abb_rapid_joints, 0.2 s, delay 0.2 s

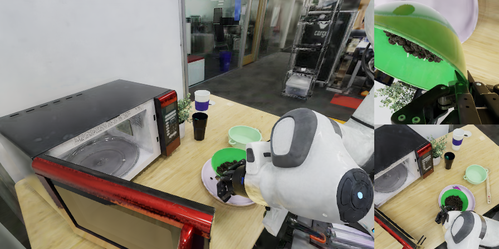R joints 14 5 30 -149 -87 132 116, 413 216 127, 66 -34 -66, 13 93 -35, 6. Camera 273 581 554, 50 -69 -53, -81 -58 0
MoveAbsJ [14.0,4.7,30.0,-149.4,-86.7,131.7,116.3], vmax, fine, tool0;
g_MoveTo 6.0;

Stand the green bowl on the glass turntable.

MoveAbsJ [13.7,5.3,29.6,-148.2,-88.9,132.7,115.3], vmax, fine, tool0;
g_MoveTo 0.0;
